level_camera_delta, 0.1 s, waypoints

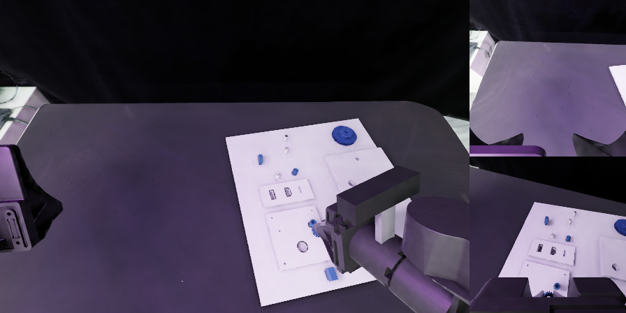R 157 399 113, -33 60 73, 91 0 42, 12. L -258 277 97, -8 68 73, 100 2 9, 73. Camera 491, 1 84 55, 100 -1 0

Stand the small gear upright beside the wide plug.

R493499473501497501488 L500500500500500500500
